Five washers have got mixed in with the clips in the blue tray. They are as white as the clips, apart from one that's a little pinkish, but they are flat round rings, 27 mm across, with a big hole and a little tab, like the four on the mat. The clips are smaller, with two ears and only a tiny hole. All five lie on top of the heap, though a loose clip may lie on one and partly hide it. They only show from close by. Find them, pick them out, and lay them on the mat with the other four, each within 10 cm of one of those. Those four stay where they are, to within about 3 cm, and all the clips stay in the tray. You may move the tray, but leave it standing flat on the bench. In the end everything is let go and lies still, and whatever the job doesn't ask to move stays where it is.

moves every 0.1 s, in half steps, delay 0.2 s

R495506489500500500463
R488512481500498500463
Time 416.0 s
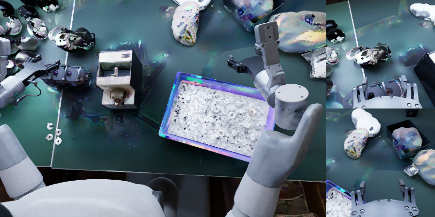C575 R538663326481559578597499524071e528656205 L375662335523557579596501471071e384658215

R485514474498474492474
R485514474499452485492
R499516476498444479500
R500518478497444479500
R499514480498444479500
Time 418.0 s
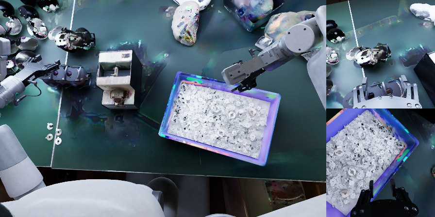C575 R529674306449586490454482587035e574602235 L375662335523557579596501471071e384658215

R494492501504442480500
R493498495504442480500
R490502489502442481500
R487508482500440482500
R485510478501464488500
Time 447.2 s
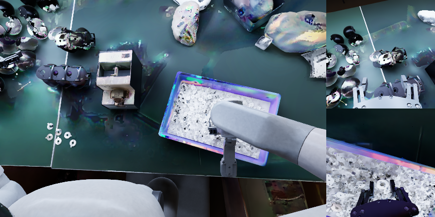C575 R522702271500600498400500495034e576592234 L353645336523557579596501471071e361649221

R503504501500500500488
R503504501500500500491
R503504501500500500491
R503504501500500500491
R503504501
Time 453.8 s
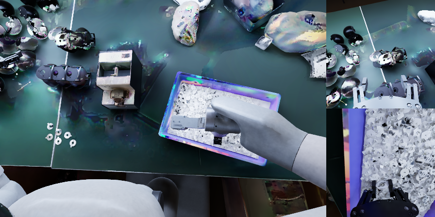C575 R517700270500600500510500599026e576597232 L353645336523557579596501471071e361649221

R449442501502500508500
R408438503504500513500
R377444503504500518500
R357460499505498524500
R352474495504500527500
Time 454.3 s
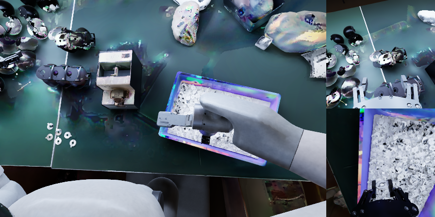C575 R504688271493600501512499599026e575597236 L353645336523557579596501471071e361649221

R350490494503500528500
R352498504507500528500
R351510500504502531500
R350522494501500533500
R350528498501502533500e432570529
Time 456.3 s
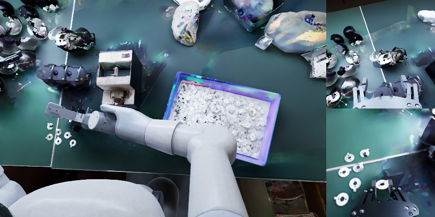C575 R376704288420557518521499598026e504643255 L353645336523557579596501471071e361649221

R499508498500500500514
R501506497500500500510
R501504497500500500507
hold
hold
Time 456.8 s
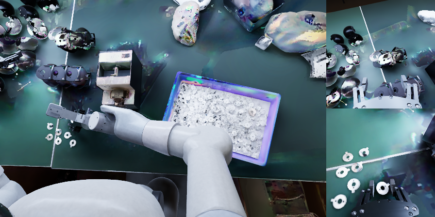C575 R375706288420557518521499598035e501643255 L353645336523557579596501471071e361649221

hold
R505490497
R509478496
R536462487502494499500
R562450481504490496500
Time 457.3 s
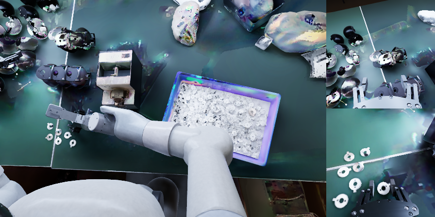C575 R375705287420557517521499598035e504643255 L353645336523557579596501471071e361649221

R602454472508484489500
R624460463509480487500
R641474466512478483500e627464500
R643478469513474482500e622454493
R644478476513472480500
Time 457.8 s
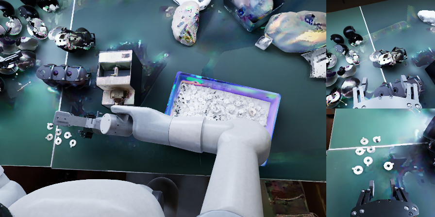C575 R396695278423563510507493600035e524637258 L353645336523557579596501471071e361649221

R646476484514472478500
R648474496515470477500
R648472502518468478500e594412482
R648470514518468478500e586416471
R647472517515468477500
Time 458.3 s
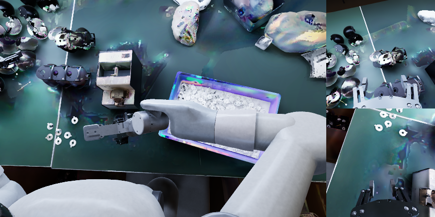C575 R431690271434575497477484596035e550620257 L353645336523557579596501471071e361649221

R647476526517466476500
R647478530519466475500
R646482533519466475500
R644486534517466476500e543462443
R644494534518468478500e539474438
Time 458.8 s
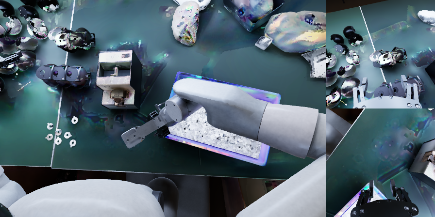C575 R467685274454588489443480580035e567602249 L353645336523557579596501471071e361649221

R646500533516470479500
R646508528514472478500
R645510531514474478500
R645516527513474480500
R645520527513476482500
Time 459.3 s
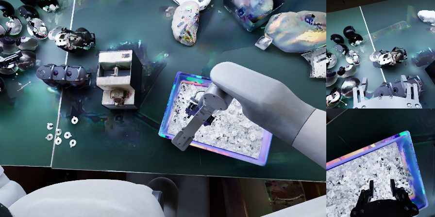C575 R503685281475596491418484555035e575594236 L353645336523557579596501471071e361649221

R642528526510478484500
R639534523508480485500
R616538518507486488500
R594542509505492491500
R560538504502496495500
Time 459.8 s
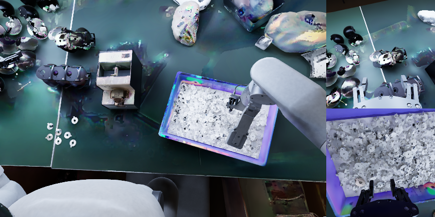C575 R537691288491600498406492533035e578591227 L353645336523557579596501471071e361649221

R538534499
R517524498
R508516498
R502508499e499512498
Re500510496
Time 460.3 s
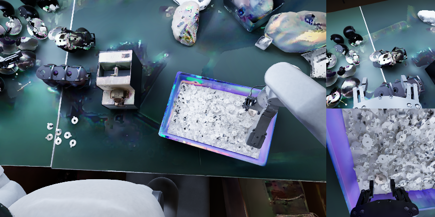C575 R549699289495600500405495530035e579592226 L353645336523557579596501471071e361649221

R500504496
R501502497
hold
hold
hold
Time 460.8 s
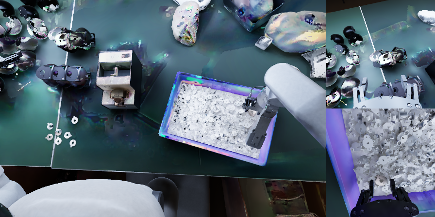C575 R549700289495600499405495530035e579594226 L353645336523557579596501471071e361649221

R501504502
R501510502500498500500
R500508500
R497508499
R499512498
R499512498
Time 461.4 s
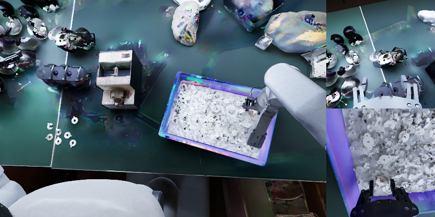C575 R550701290495600500404495529035e578594227 L353645336523557579596501471071e361649221

R499508498
R497506499
R497506499
R497506499500500500481
R499504498500500500481
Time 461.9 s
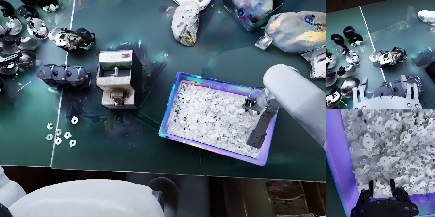C575 R550703290495600499404495529035e578595227 L353645336523557579596501471071e361649221

R501504497500500500486
R501504497500500500491
R501504497499500498491
R501504497499500498491
R501504497
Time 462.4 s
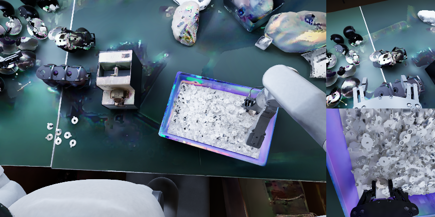C575 R549703290495600500404495529026e578595227 L353645336523557579596501471071e361649221

R501504497
R501504497
R501504497
R501504497499500503514
hold
hold
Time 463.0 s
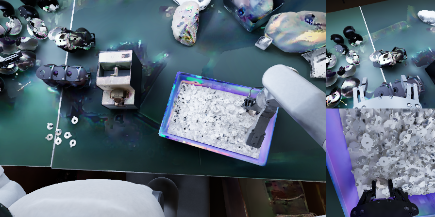C575 R549703290494600500404495529026e578595227 L353645336523557579596501471071e361649221

R502504495500500500495
R504504496500500500493
R502504495500500500494
R500504496
R498504496
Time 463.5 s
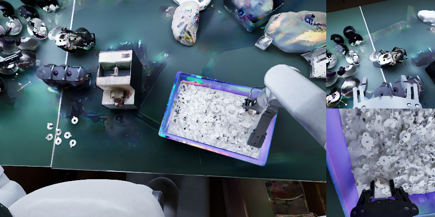C575 R549703290493600500404493529031e578595227 L353645336523557579596501471071e361649221

R498504496
R498504496
R498504496
R498506496499500498500
R498506496499500498489
R497506495499500498489
R497506495497500499492
R497506495497500499493
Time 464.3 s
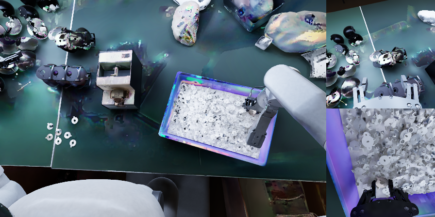C575 R550703290494600500405494529026e578595227 L353645336523557579596501471071e361649221

R497506495498498501493
R497506495
R497506495
R497506495
R497506495
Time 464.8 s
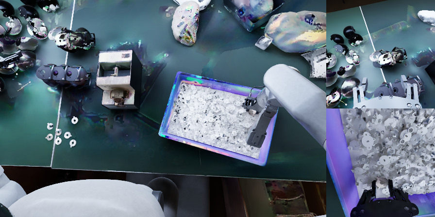C575 R550703290494600500404494529026e578595227 L353645336523557579596501471071e361649221

R497506495
R492494493
R487484491
R455464486499506503490
R429450484497510504490
R393448477495514509490
R373454474495518512490
